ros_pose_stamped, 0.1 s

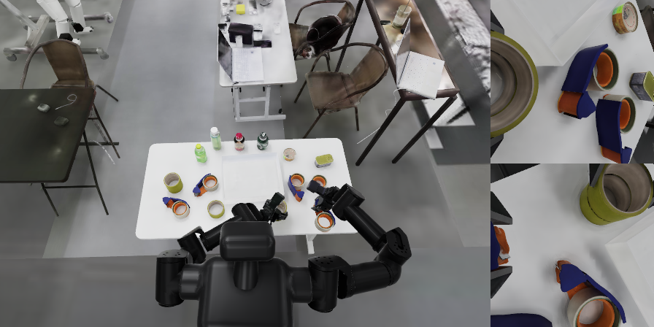R 427 -336 122, 14 31 -94, 90 -43 0, 44. L 426 -152 72, 54 -46 -71, -64 -77 1, 90. Camera -100 -17 1474, 49 3 -87, 3 -100 -2
right_pose: {position: {x: 0.4265, y: -0.3358, z: 0.1221}, orientation: {x: -0.832, y: -0.528, z: -0.144, w: 0.092}}
right_gripper: {position: 0.0436}
left_pose: {position: {x: 0.4258, y: -0.1522, z: 0.0716}, orientation: {x: 0.869, y: -0.313, z: 0.360, w: 0.133}}
left_gripper: {position: 0.0902}

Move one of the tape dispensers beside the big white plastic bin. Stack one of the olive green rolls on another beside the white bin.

right_pose: {position: {x: 0.4265, y: -0.3358, z: 0.1221}, orientation: {x: -0.832, y: -0.528, z: -0.145, w: 0.092}}
right_gripper: {position: 0.0000}
left_pose: {position: {x: 0.4264, y: -0.1526, z: 0.0677}, orientation: {x: 0.868, y: -0.314, z: 0.360, w: 0.132}}
left_gripper: {position: 0.0547}
